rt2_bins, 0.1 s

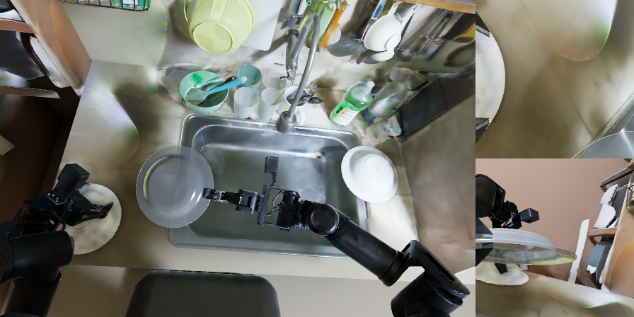R 336 7 143, 10 100 -1, 26 -3 -97, 4. L 326 312 32, 49 -29 -82, -53 -85 -2, 81. Camera 150 3 847, 38 -8 -92, 7 -99 12

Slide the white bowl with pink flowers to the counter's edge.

0 128 128 128 128 128 128 255 123 128 126 127 129 128 65
